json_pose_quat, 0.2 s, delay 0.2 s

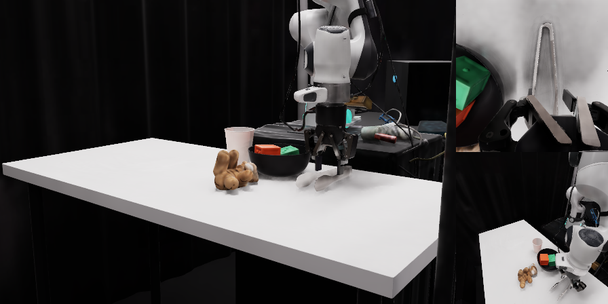R 452 296 37, 0 0 -100, -1 100 0, 56. Camera 1541 943 325, -73 -66 -19, -67 74 -1
{"arm": {"position": [0.452, 0.296, 0.037], "rotation": [0.000, -0.004, 1.000, 0.001], "gripper": 0.056}}

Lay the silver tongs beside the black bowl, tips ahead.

{"arm": {"position": [0.449, 0.293, 0.151], "rotation": [-0.001, -0.001, 1.000, -0.002], "gripper": 0.078}}
